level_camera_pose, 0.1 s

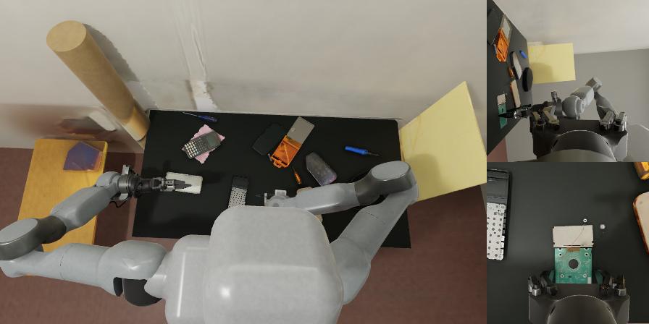R 140 1264 132, 0 100 0, 100 0 -5, 75. L -194 987 221, 99 -11 2, -11 -99 -8, 80. Camera 1274, 1 96 29, 100 -1 0
R535816283500600500600500495075 L452747305599489502489401492080

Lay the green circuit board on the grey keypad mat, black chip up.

R535816283500600500600500495062
